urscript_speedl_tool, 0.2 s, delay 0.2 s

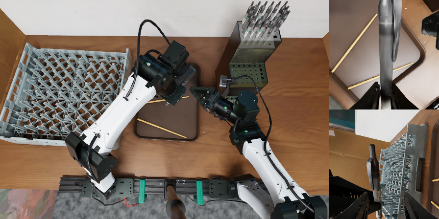R 97 646 296, -79 17 60, 28 95 11, 33. L 27 649 287, 25 95 16, 73 -8 -68, 10. Camera 906, -1 94 34, 100 1 0

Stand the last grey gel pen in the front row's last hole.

speedl(in_tool([0.000, 0.000, 0.000, 0.00, 0.00, 0.00]), a=5) # right
rq_move(166) # right
speedl(in_tool([0.001, 0.000, 0.003, 0.00, -0.01, -0.01]), a=5) # left
rq_move(255) # left
